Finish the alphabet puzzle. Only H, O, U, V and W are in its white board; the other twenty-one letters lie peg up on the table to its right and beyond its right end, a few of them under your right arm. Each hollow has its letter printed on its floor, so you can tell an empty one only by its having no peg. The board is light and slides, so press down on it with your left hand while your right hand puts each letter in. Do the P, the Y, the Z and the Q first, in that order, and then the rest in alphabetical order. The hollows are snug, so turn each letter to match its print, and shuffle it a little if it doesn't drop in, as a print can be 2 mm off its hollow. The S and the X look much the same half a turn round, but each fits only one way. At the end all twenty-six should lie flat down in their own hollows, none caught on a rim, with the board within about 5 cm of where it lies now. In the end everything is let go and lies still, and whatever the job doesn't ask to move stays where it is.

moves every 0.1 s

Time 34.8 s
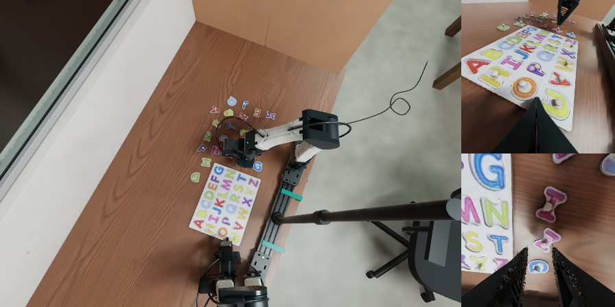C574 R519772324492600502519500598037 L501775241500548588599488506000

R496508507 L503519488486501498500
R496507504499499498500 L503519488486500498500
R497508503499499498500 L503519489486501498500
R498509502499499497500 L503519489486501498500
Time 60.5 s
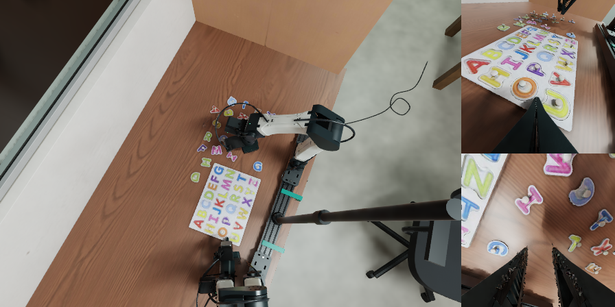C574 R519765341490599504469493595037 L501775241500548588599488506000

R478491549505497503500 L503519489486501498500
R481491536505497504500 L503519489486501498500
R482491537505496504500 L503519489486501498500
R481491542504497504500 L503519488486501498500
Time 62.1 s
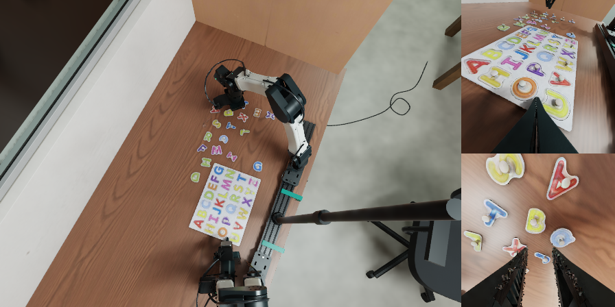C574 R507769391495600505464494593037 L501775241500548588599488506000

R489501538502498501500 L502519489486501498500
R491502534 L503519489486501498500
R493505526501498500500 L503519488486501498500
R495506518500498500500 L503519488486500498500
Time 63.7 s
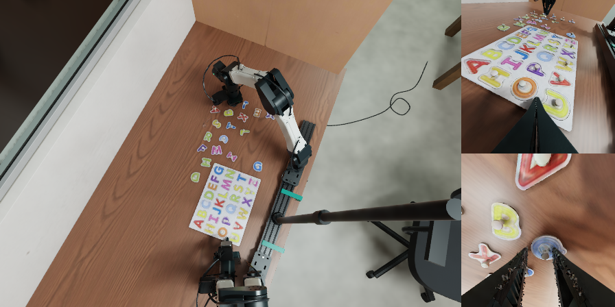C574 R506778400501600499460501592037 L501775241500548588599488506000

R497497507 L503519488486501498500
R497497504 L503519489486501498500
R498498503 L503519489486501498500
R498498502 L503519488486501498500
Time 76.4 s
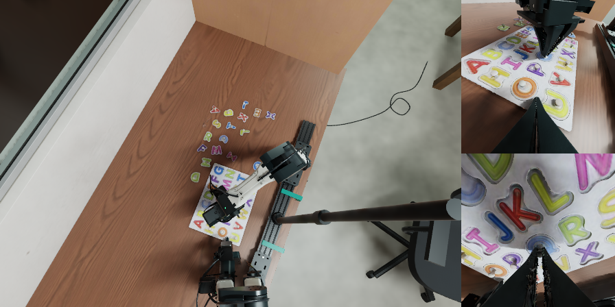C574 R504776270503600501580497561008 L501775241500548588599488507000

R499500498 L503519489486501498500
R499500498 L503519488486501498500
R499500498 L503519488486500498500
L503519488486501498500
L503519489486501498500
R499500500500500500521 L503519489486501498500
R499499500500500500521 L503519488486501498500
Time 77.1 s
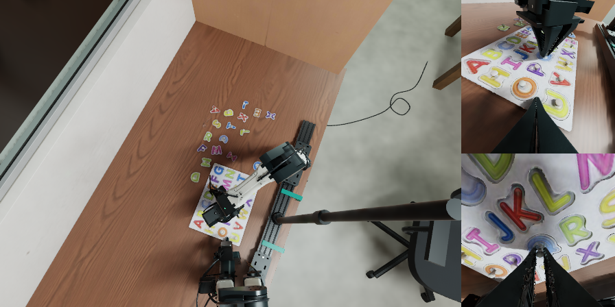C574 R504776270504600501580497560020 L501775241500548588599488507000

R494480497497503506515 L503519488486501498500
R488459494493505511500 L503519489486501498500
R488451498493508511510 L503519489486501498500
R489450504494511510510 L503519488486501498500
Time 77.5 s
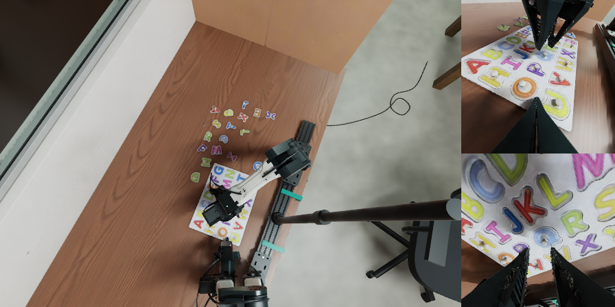C574 R502769269498600497581503558035 L501775241500548588599488507000

R491463518497512506500 L503519488486501498500
R491473529498513505500 L503519488486501498500
R490479537499512505500 L502519489486501498500
R492484543500510504500 L503519489486501498500
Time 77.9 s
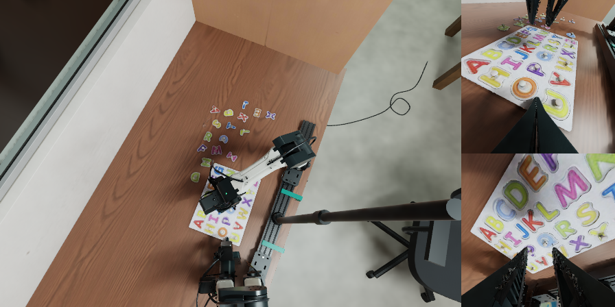C574 R498762277494600495588508547037 L501775241500548588599488507000

R496489543501508503500 L503519489486501498500
R498492544502506502500 L503519488486501498500
R499493545502505503500 L503519488486500498500
R498493546502504503500 L503519488486501498500
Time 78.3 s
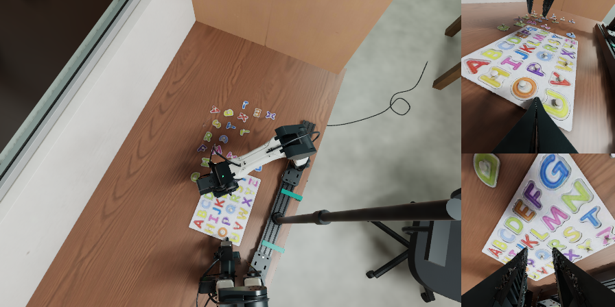C574 R496762291493600496592508538037 L501775241500548588599488507000

R498494547502504503500 L503519489486501498500
R497494546502503503500 L503519489486501498500
R497495545503503503500 L503519489486501498500
R497495544503503504500 L503519488486501498500
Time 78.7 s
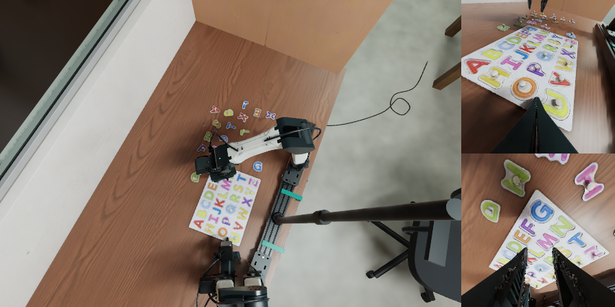C574 R493762306493600498595507531037 L501775241500548588599488507000

R497495545503503504500 L503519488486500498500
R497496545503503503500 L503519488486501498500
R497496545503503503500 L503519489486501498500
R496496545503503503500 L503519489486501498500
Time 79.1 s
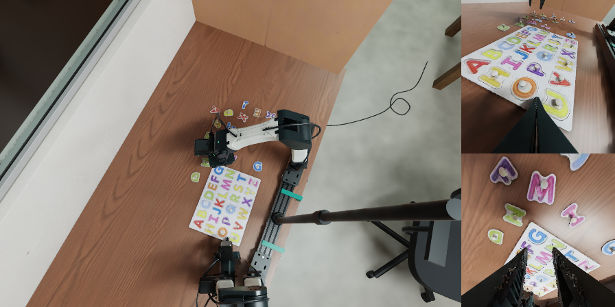C574 R492762321492600499597508524037 L501775241500548588599488507000

R495497544503503503500 L503519489486501498500
R493497545503503502500 L503519488486501498500
R491498545503503502500 L503519488486500498500
R491499544503504502500 L503519488486501498500
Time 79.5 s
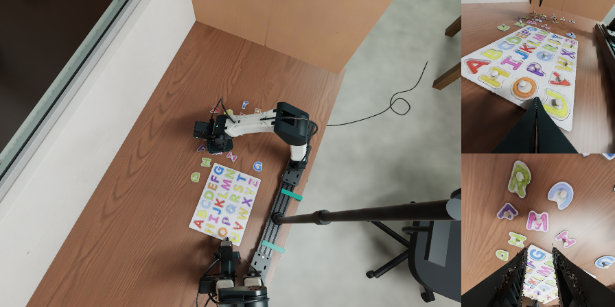C574 R490763335491600501598508517037 L501775241500548588599488507000

R493499544503504501500 L503519489486501498500
R492499544503504501500 L503519489486501498500
R493498544503503501500 L503519489486501498500
R494498544503503501500 L503519488486501498500
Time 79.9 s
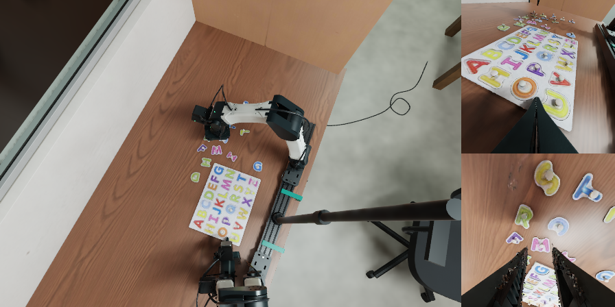C574 R487763350490599503599510510037 L501775241500548588599488507000

R495498545503504501500 L503519488486500498500
R496499544503504501500 L503519488486501498500
R496500544503504500500 L503519489486501498500
R496501544502504500500 L503519489486501498500
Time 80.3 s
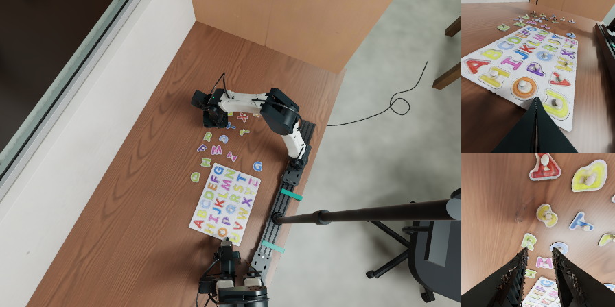C574 R485764364489599504599511503037 L501775241500548588599488507000

R496501543502504500500 L503519489486501498500
R497502543502505499500 L503519488486501498500
R497503543501505499500 L503519488486500498500
R497503539501504498500 L503519488486501498500
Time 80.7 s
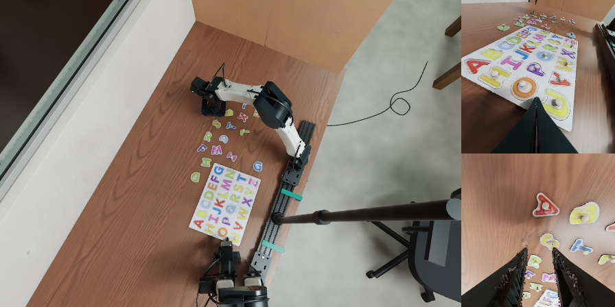C574 R483766378491599505599510496037 L501775241500548588599488507000

R499506536500505498500 L503519489486501498500
R499508532500505498500 L503519489486501498500
R500508526500505498500 L503519489486501498500
R502511518499505497500 L503519488486501498500
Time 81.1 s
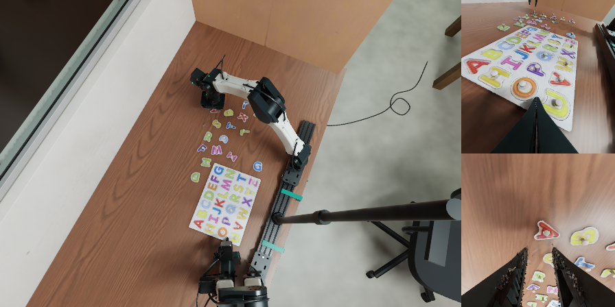C574 R482770388493600504599507490037 L501775241500548588599488507000

R503511511498505497500 L503519488486500498500
R503511508498505497500 L503519488486501498500
R504509507499505498500 L503519489486501498500
R502505506500505499500 L503519489486501498500
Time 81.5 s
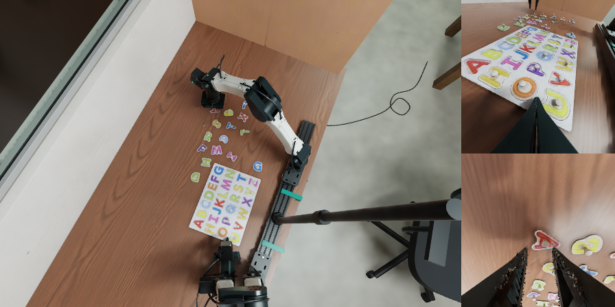C574 R483774389497600502599504488037 L501775241500548588599488507000

R502503504500504499500 L503519489486501498500
R503504503500503498500 L503519488486501498500
R503506502499503498500 L503519488486500498500
R504507501499502498500 L503519488486501498500
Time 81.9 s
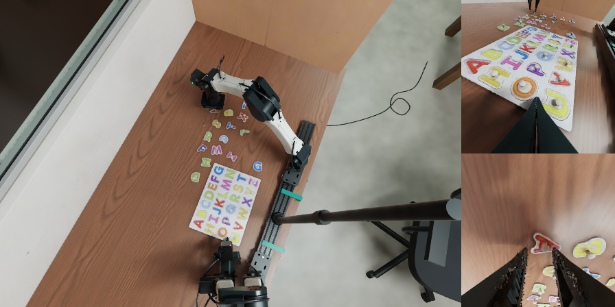C574 R483776389498600501599502487037 L501775241500548588599488507000

R504505502 L503519489486501498500
R503502502 L503519489486501498500
R503500502 L503519489486501498500
R503500502 L503519488486501498500
R503500502 L503519488486500498500
R503500502 L503519488486501498500
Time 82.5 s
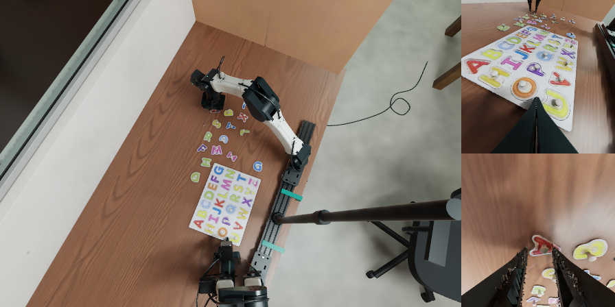C574 R483777389498600500599502486037 L501775241500548588599488507000

R503500502 L503519489486501498500
R502500501 L503519489486501498500
L503519489486501498500
L503519488486501498500
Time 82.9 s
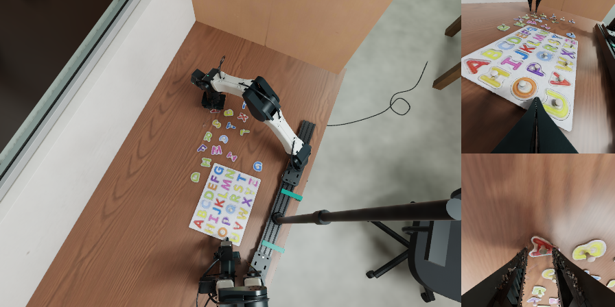C574 R483777390498600500599502485037 L501775241500548588599488507000

L503519488486500498500
R504500502501500498500 L503519488486501498500
R508500503502500496500 L503519489486501498500
R507501503502500496463 L503519489486501498500
R505501503502500497463 L503519489486501498500
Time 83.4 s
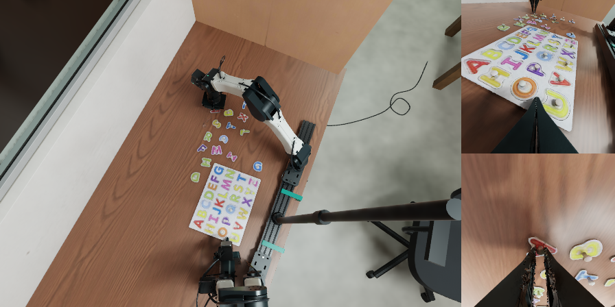C574 R484777390500600501599500485011 L501775241500548588599488507000

R504500503502500498487 L503519488486501498500
R503500502501500499493 L503519488486500498500
R499481504504497503493 L503519488486501498500
R495462507507493506493 L503519489486501497500
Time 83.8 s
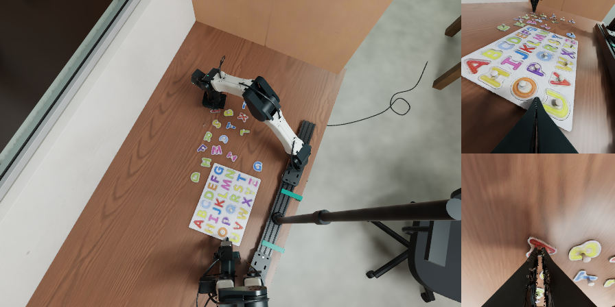C574 R485777390500600502599500485008 L501775241500548588599488507000

R493455503508485507493 L503519489486501498500
R491449499509478508493 L503519489486501498500
R491455486509473507493 L503519488486501498500
R493466474507470504493 L503519488486500498500
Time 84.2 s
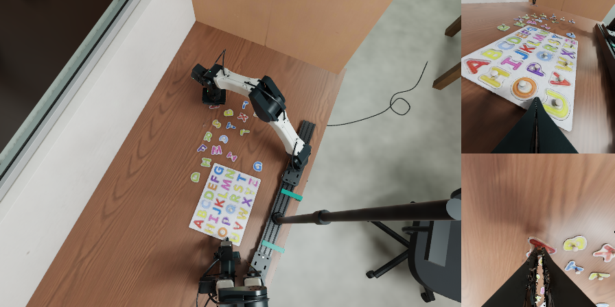C574 R484766390494600506600506501008 L501775241500548588599488507000

R491476462506468502493 L503519488486501498500
R487481457506467502493 L503519489486501498500
R488483455506467502493 L503519489486501498500
R489483456505468503493 L503519489486501498500
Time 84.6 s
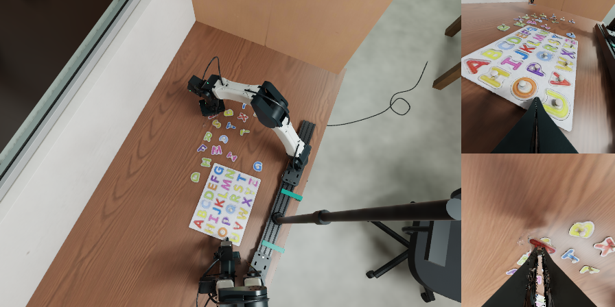C574 R482765376493600506595504530008 L501775241500548588599488507000

R490484457505468503493 L503519488486501498500
R490484457505468503493 L503519488486500498500
R490485456505468503493 L503519488486501498500
R490486455504468503493 L503519489486501498500
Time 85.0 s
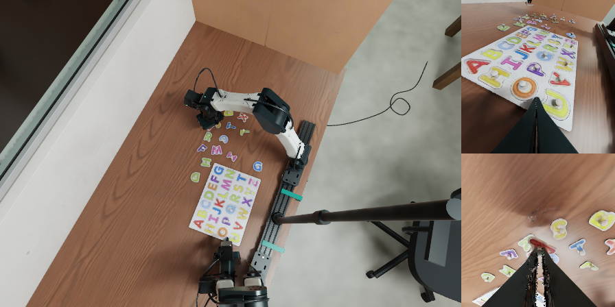C574 R480765362492600505582503557008 L501775241500548588599488507000

R491486455504468503493 L503519489486501498500
R491487456504468503493 L503519489486501498500
R491487455504469503493 L503519488486501498500
R491487455504469503493 L503519488486500498500
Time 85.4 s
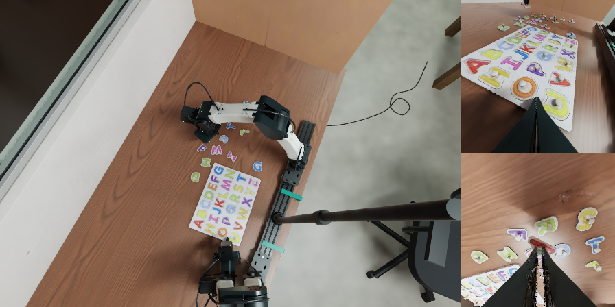C574 R478765348492600504562502579008 L501775241500548588599488507000

R491487455504469504493 L503519488486501498500
R491487455503468504493 L503519489486501498500
R492487455503468504493 L503519489486501498500
R492487455503469503493 L503519489486501498500
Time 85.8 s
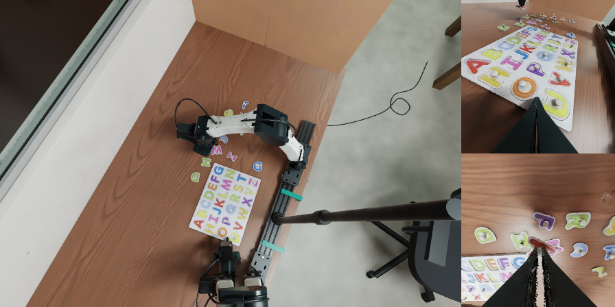C574 R476765333492600503536500593008 L501775241500548588599488507000

R493487454502469503493 L503519488486501498500
R493487454502469503493 L503519488486500498500
R492487455502469503493 L503519488486501498500
R491488454502468503493 L503519489486501498500
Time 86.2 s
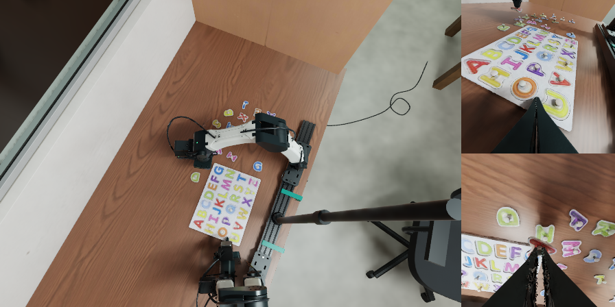C574 R475764319491600501508499600008 L501775241500548588599488507000

R490489454501468503493 L503519489486501498500
R491493454501468502493 L503519488486501498500
R492496454501469501493 L503519488486501498500
R493498453501469501493 L503519488486501498500
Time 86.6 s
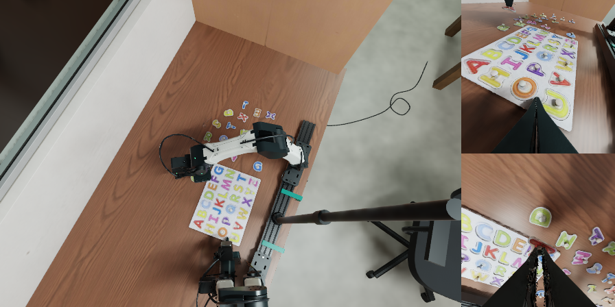C574 R473763305490600500479498598008 L501775241500548588599488507000

R493497452501468501493 L503519489486501498500
R493497452501468501493 L503519489486501498500
R493497452501468501493 L503519489486501498500
R493498452501468501493 L503519488486501498500
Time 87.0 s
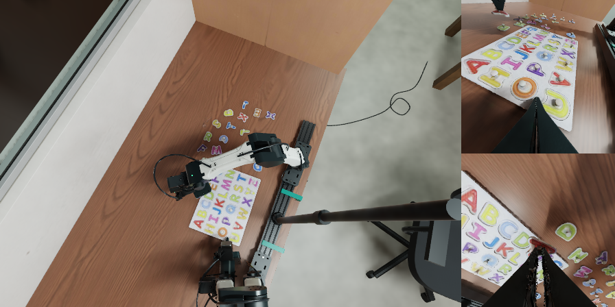C574 R471763291491600498451497587008 L501775241500548588599488507000

R494498452501468501493 L503519488486500498500
R494498452501468501493 L503519488486501498500
R494498452501468501493 L504519489486501498500
R494498452500468501493 L503519489486501498500
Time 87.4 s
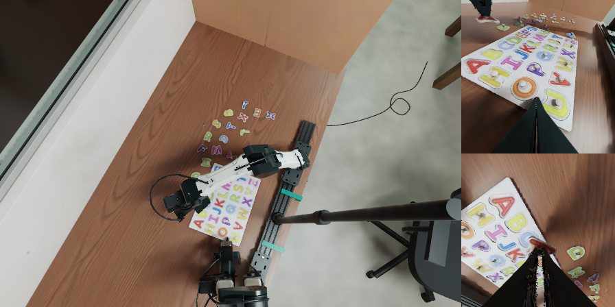C574 R470764277493600497428497569008 L501775241500548588599488507000

R495501453500468501493 L503519489486501498500
R496503454501469500493 L503519488486501498500
R499503466500476500493 L503519488486500498500
R499506470500479500493 L503519488486501498500
